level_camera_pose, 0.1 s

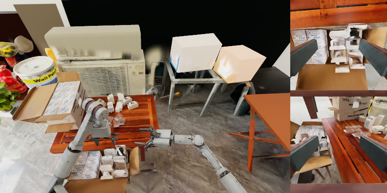R -39 701 389, -90 35 25, 27 0 96, 78. L -202 695 340, 1 100 0, 100 -1 0, 78. Base. Camera 818, 0 70 71, 100 0 0
R490675347410535525527500596078 L449674335501600500600499500078 B500500500

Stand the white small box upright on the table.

L449678336502600497600498502071
